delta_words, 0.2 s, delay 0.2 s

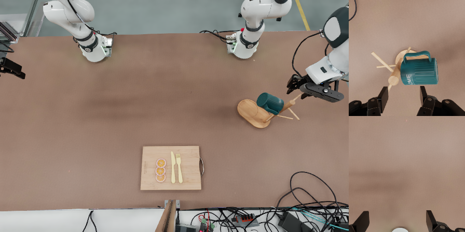R -604 543 360, -1 100 10, -100 -1 -2, 90. L 511 678 354, -2 100 2, -91 -3 40, 57. Camera 1040, -1 94 35, 100 2 0

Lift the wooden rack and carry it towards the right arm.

L right 21 down 16 near 6 tipnear 1 cw 4 tipright 1 close 1
